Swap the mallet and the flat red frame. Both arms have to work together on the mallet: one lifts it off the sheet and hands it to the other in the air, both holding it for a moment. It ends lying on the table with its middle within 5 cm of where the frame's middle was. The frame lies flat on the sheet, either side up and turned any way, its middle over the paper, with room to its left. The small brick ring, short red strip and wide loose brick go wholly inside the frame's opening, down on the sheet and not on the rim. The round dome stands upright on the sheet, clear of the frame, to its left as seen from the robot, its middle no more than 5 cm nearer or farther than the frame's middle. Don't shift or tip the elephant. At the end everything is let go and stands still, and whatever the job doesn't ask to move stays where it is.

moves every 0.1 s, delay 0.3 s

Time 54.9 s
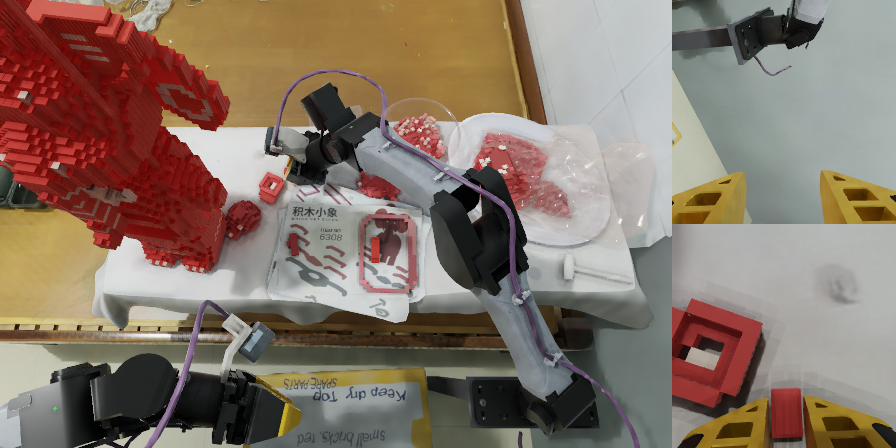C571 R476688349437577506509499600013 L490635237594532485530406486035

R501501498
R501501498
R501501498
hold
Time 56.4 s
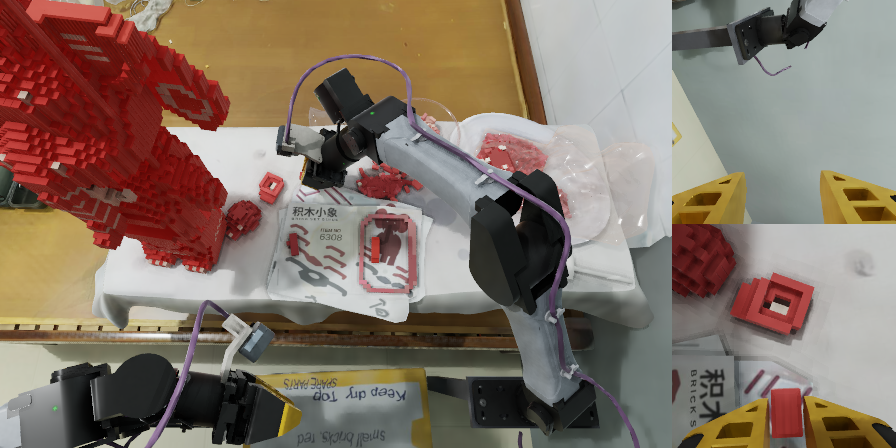C571 R489674337443582500507505600013 L490635237594532485530406486035

R556475467510494511490
R546483473510494511490
R538495478510495511490
R522511487509496510490
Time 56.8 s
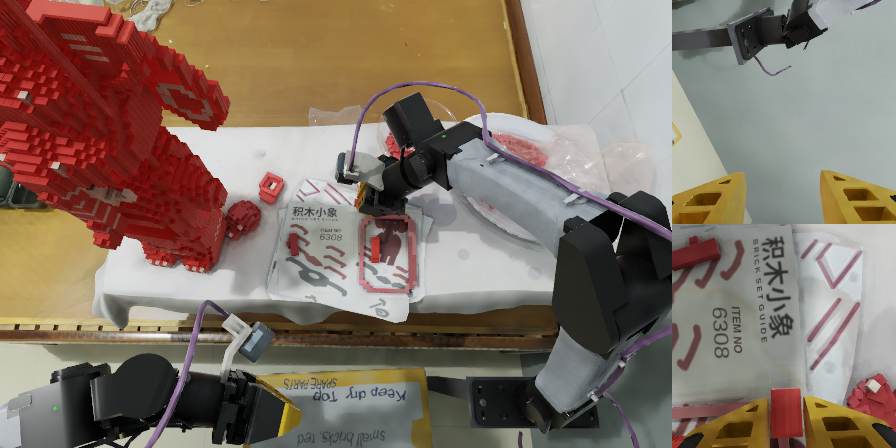C571 R514673323445584497507509599013 L490635237594532485530406486035

R512521493509496509490
R501516502510497509490
R497510509510498509490
R495508510508499509490
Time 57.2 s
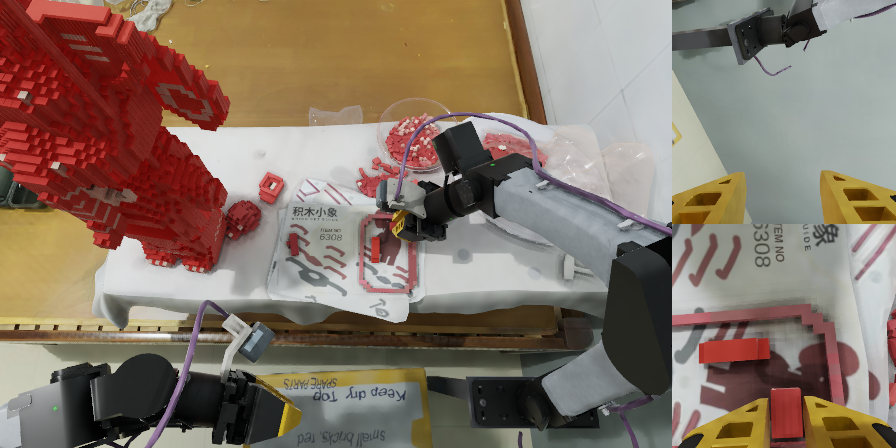C571 R528678313444583496505508600013 L490635237594532485530406486035

R496507508506500508490
R497502506504500508490
R497497505504500507490
R498495504503500507490
